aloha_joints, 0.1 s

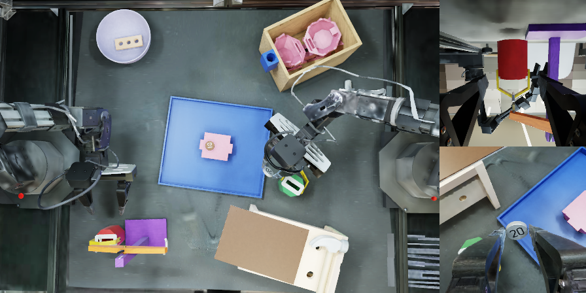R joints -26 1 41 67 54 -112, -1 -98 110, -58 52 -63, 72 69 -9, 26. L joints 30 13 59 123 -82 -15, -99 278 76, -95 -1 -30, 1 -100 0, 60. Camera 0 -8 853, 7 3 -100, 1 -100 -3
[0.529, 0.230, 1.032, 2.147, -1.434, -0.256, 0.99, -0.451, 0.010, 0.707, 1.172, 0.950, -1.954, 0.43]

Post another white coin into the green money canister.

[0.529, 0.230, 1.032, 2.147, -1.434, -0.256, 1.00, -0.542, 0.032, 0.820, 1.338, 1.100, -2.218, 0.37]
